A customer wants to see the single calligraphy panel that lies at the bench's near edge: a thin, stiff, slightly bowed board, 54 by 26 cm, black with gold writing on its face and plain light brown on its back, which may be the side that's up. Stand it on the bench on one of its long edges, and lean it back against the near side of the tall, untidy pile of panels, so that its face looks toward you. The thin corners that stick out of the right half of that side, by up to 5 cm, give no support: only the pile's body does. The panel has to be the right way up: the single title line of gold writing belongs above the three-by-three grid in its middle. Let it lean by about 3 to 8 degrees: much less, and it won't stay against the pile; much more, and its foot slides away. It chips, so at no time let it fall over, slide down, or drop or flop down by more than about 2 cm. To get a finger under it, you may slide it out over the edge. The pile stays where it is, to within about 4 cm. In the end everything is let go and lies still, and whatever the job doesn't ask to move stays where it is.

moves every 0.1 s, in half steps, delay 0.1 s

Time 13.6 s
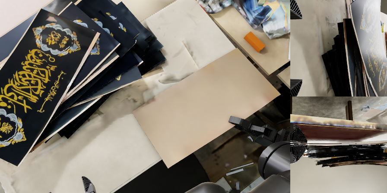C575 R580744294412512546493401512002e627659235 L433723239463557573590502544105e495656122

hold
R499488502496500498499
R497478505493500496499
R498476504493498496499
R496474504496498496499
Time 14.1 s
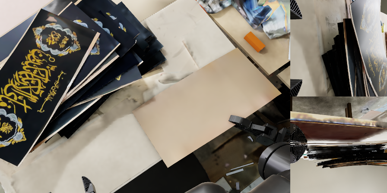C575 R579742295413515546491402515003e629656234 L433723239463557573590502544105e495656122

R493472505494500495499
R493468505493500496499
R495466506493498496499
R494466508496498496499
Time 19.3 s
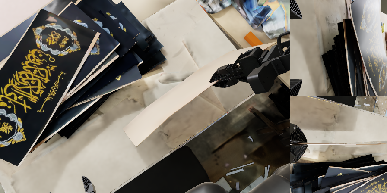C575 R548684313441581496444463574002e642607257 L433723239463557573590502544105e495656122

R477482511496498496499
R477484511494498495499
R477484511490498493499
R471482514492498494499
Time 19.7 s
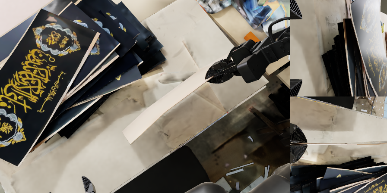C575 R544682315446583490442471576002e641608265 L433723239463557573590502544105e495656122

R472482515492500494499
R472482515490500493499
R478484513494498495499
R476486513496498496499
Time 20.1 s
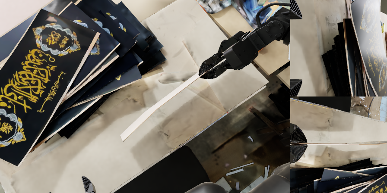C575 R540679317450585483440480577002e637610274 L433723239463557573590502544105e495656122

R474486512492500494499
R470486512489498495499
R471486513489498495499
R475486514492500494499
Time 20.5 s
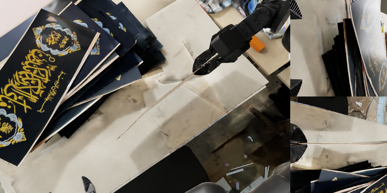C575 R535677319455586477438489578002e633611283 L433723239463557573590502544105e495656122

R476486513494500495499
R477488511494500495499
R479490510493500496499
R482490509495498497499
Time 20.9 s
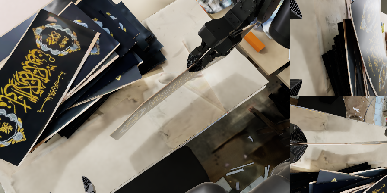C575 R531676320459586471438496578002e628612291 L433723239463557573590502544105e495656122

R485492508496500496499
R483492507
R483492507496500498499
R487492507496498498499
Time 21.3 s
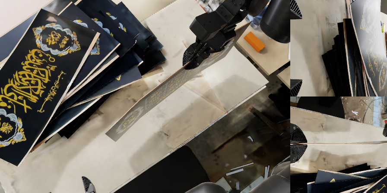C575 R528675321461586468438501578002e624612295 L433723239463557573590502544105e495656122

R488494505496500498499
R488494505496500498499
R491494504
R490494506498500499499
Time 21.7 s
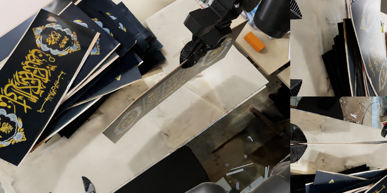C575 R526674322463586465437504578002e621613298 L433723239463557573590502544105e495656122

R491494504
R489494504496500498499
R491494504
R490494506498500499499
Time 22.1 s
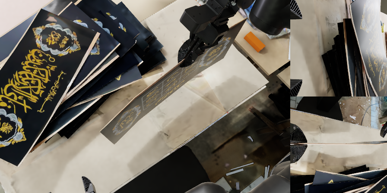C575 R525674323464586464437507577002e619613300 L433723239463557573590502544105e495656122

R491494504496500498499
R491494504
R491494504498500499499
R492494503496500498499
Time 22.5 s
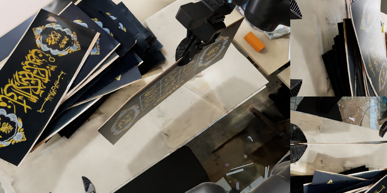C575 R523674323465586462437509577002e617613302 L433723239463557573590502544105e495656122

R492494503
R495496502
hold
hold
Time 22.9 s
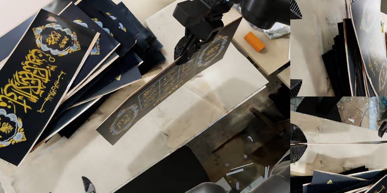C575 R522673324466585460437511577002e616613303 L433723239463557573590502544105e495656122

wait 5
R497500496497500501499e499502502
R490500484485502504499e493508505
R479502470467504508499e487516509
R469498460453506514499e480526513
R460492460443508521499e478538513
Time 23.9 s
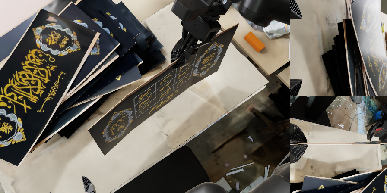C575 R519672319461576448438520576002e614615305 L433723239463557573590502544105e495656122

R455482469435512528499e477548511
R455474487433518531499e479556507
R462472510434524534499e481562502
R471474532437528536499e485564495
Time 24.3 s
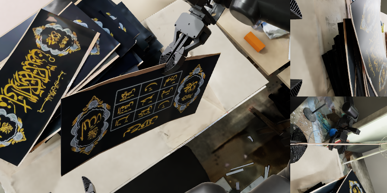C575 R509666314443536426438540568002e610624307 L433723239463557573590502544105e495656122

R483482547444530532499e489562490
R496490554454528526499e493554487
R505496547467524522499e497540487
R508500533480516513499e501524489
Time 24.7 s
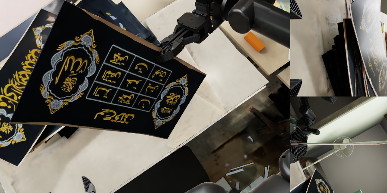C575 R506661323425495434441550563002e607635305 L433723239463557573590502544105e495656122

R505504512491506504499e500512496
hold
hold
hold
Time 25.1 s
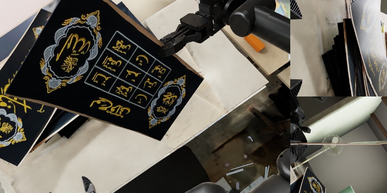C575 R506661325422488438442552563002e607638304 L433723239463557573590502544105e494656122

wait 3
L503494508504504497500
L507488517507506495500
L513472533514512489500e449500486
L522460546519520485500e434502485
L524452550521524486500
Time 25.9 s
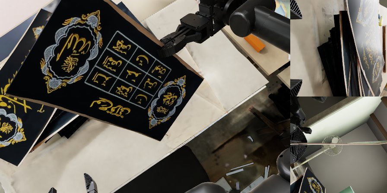C575 R506661325422488438442552563002e607638304 L436720244472553580592492538105e490657121

L527446554524522483500
L530442553524522483500
L531442551523522485500e456516507
L532440547523524485500e455516509
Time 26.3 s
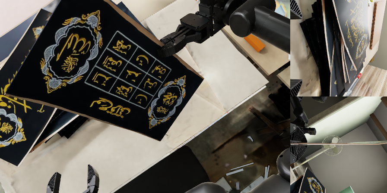C575 R506661325422488438442552563002e607638304 L443709255492542591595475520105e482660122

L533438546526524484500
L531438542526522484500
L530440539524524483500
L529442537523524485500
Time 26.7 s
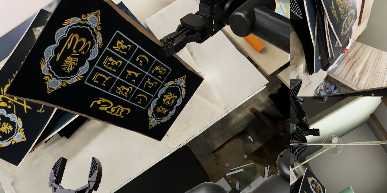C575 R506661325422488438442552563002e607638304 L450696263513524596592461497105e474664125

L524444532523524485500
L523446529524524483492
L518448527523524485493
L515452523523524485479
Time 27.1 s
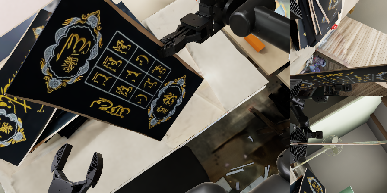C575 R506661325422488438442552563002e607638304 L456685269532505595584453474103e468669131

L512454521524524483482
L508460520522524482473
L506464519522524482480
L508466520520522483477
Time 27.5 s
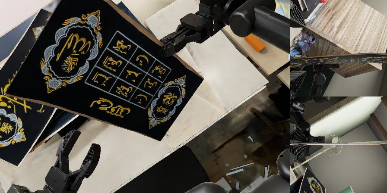C575 R506661325422488438442552563002e607638304 L459676273547485587571449452078e461675139

L511468523519522485484
L521470535512514488487
L527476545507506495493
L527480536504504496500
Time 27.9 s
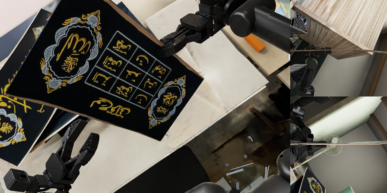C575 R506661325422488438442552563002e607638304 L462669278555471578560449438058e457679149

L522486529
L519490525
L516490521
L513492518
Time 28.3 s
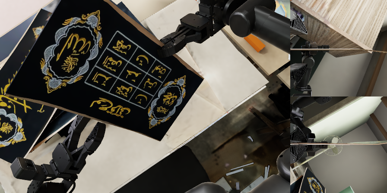C575 R506661325422488438442552563002e607638304 L466667284556469577558448437056e458682154

L511494514
L512494512
L510494512
L510494512
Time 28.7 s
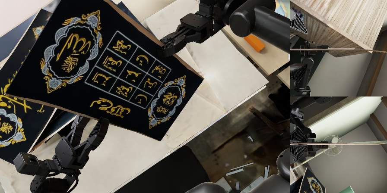C575 R506661325422488438442552563002e607638304 L468666287556469577558449437056e458683156

L510494512
L507496508
L503498504
hold
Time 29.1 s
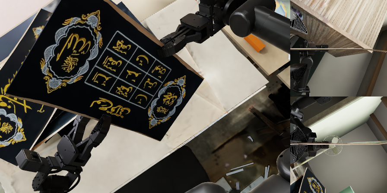C575 R506661325422488438442552563002e607638304 L470665288556469577558449437056e458683158

hold
hold
L502500501500500500460
L502500501500500500460
L500500500500500500460
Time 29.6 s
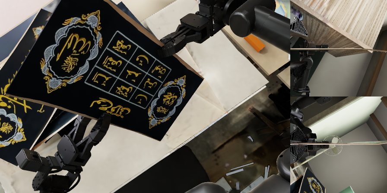C575 R506661325422488438442552563002e607638304 L470665289556469577558449437038e458683158

L500500500500500500472
L500500500500500500484
L500500500500500500495
hold
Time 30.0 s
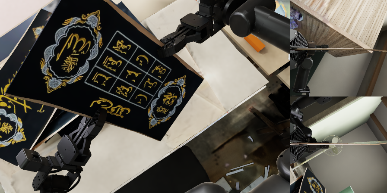C575 R506661325422488438442552563002e607638304 L470665289556469577558449437002e458683158

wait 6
R500500500500500500540
R500500500500500500540
R500502500500500500540
R500502500500500500540
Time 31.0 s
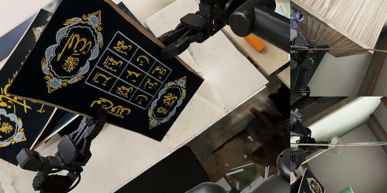C575 R506661325423487438442552563033e607638304 L470665289556470577558448437002e458683158

R500502500501500498540
R502502501501500498531
R500502500500500500518
R500502500500500500507
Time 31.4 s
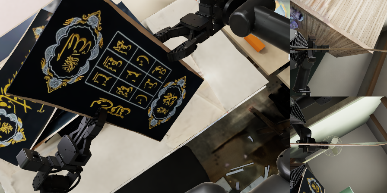C575 R506661325423487438441552563076e607638304 L470665289556470577558448437002e458683158

hold
hold
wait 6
L494502490498502504499
L487502480496502507499
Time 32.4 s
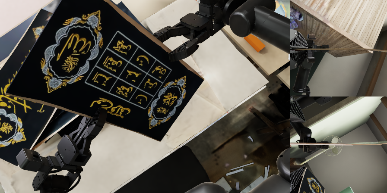C575 R506661325423488438442552563080e607638304 L470665288556469577558449437002e458683157

L472506462491504518499
L462506446488506523499
L454502439487506527499
L457500438487506527499
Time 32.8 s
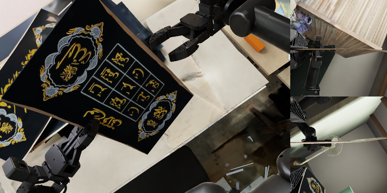C575 R506661325423488438442552563080e607638304 L464665280562481576562452438002e450678151

L466500452489504521499
L465496454487504522499
L462490446482506527499
L470490462488504521499
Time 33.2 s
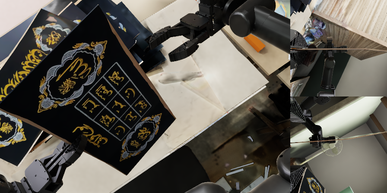C575 R506661325423488438442552563080e607638304 L457664269567498574567457439002e441669143

L472488466486504520499
L469486455479506525499
L458478454477508533499
L461478458478508531499
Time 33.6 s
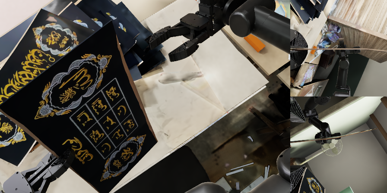C575 R506661325423488438442552563080e607638304 L452661261569518570570460441002e431658138

L463478466479508530499
L467478472477508529499
L469480478476510530499
L469482482478510531499
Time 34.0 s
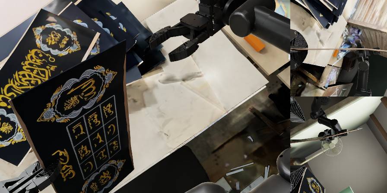C575 R506661325423488438442552563080e607638304 L446658254568542560573465442002e419642139

L470488489477508529499
L474490494475508528499
L474498498476508530499
L474502503477510529499
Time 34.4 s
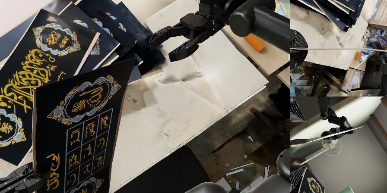C575 R506661325423488438442552563080e607638304 L442655251561564546575470442002e409620145

L476510508477510529499
L474518512474510530499
L477530515475510528499
L478536522477510529499
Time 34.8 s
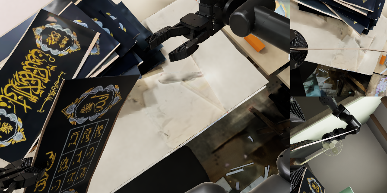C575 R506661325423488438442552563080e607638304 L438657253550581529576475440002e407592156

L479546528479510530499
L478554531479512530499
L479562532479510528499
L479566532482510527499
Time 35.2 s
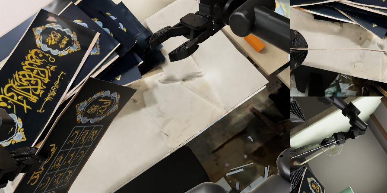C575 R506661325423488438442552563080e607638304 L434667258535593513576480438002e409576176

L486552524488508519499
L484552523491506518499
L479558528490506520499
L483560525488506519499
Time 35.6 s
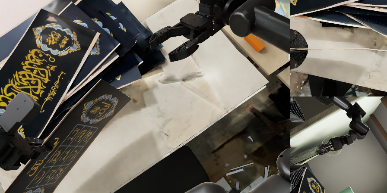C575 R506661325423488438442552563080e607638304 L432678263522598503575485435002e411573193

L488538516494502513499
L487530513497502510499
L484530514497502510499
L487532513496502509499
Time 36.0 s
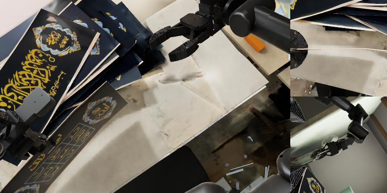C575 R506661325423488438442552563080e607638304 L430686266514599498574488434002e414574204

L489526513496502507499
L488520510498502508499
L488514510498502508499
L489512508499502506499
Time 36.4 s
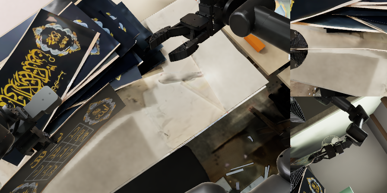C575 R506661325423488438442552563080e607638304 L429691267510599495573489433002e415576210

L489512508499500506499
L489514508499500506499
L489512508
L491506504
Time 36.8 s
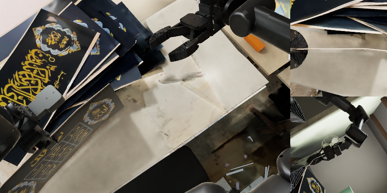C575 R506661325423488438442552563080e607638304 L428694268508600494573490433002e415577212

L491502504
L494500504
L494500504
L494500504
L494498504
L494498504
